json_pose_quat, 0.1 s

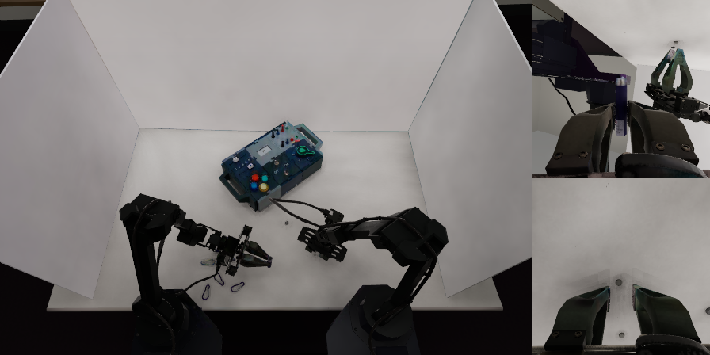R 209 -146 30, 6 11 -99, 50 86 13, 22. L 156 15 123, -32 -90 -29, 95 -29 -11, 12. Camera -127 5 1078, 51 0 -86, -3 -100 -2
{"right": {"position": [0.209, -0.146, 0.030], "rotation": [0.013, 0.258, 0.964, 0.061], "gripper": 0.022}, "left": {"position": [0.156, 0.015, 0.123], "rotation": [0.315, 0.626, 0.503, -0.506], "gripper": 0.012}}

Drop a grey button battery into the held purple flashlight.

{"right": {"rotation": [0.014, 0.258, 0.964, 0.061]}, "left": {"position": [0.146, 0.012, 0.121], "rotation": [0.377, 0.609, 0.511, -0.475], "gripper": 0.000}}
